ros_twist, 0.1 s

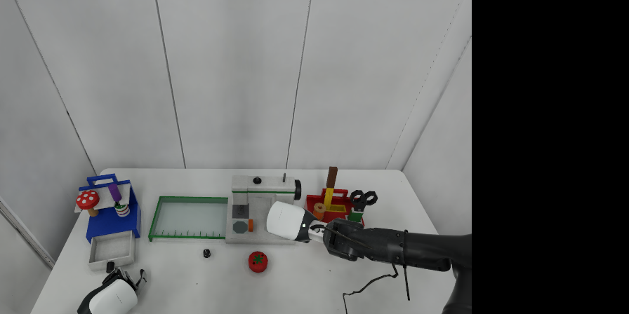R 486 -121 93, 15 -3 -99, 27 96 2, 29, tips -59 127 173, -54 179 166, -41 122 106, -59 127 97, -85 124 93. L 373 312 38, 82 19 -54, 34 -92 20, 72, tips -4 106 189, -5 199 181, 5 124 115, 24 130 113, 45 130 116. Camera 9 5 828, 74 1 -67, 0 -100 -1

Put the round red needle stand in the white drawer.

right_twist: {linear: {x: -0.031, y: -0.067, z: 0.008}, angular: {x: -0.04, y: 0.07, z: -0.14}}
right_gripper: {position: 0.036}
right_thumb: {thumb_x: 0.000, thumb_y: 0.000, thumb_z: 0.000}
right_index: {index_x: 0.000, index_y: 0.000, index_z: 0.000}
right_middle: {middle_x: 0.000, middle_y: 0.000, middle_z: 0.000}
right_ring: {ring_x: 0.000, ring_y: 0.000, ring_z: 0.000}
right_little: {little_x: 0.000, little_y: 0.000, little_z: 0.000}
left_twist: {linear: {x: -0.003, y: -0.058, z: 0.011}, angular: {x: -0.14, y: 0.04, z: -0.05}}
left_gripper: {position: 0.080}
left_thumb: {thumb_x: 0.000, thumb_y: 0.000, thumb_z: 0.000}
left_index: {index_x: 0.000, index_y: 0.000, index_z: 0.000}
left_middle: {middle_x: 0.000, middle_y: 0.000, middle_z: 0.000}
left_ring: {ring_x: 0.000, ring_y: 0.000, ring_z: 0.000}
left_little: {little_x: 0.000, little_y: 0.000, little_z: 0.000}
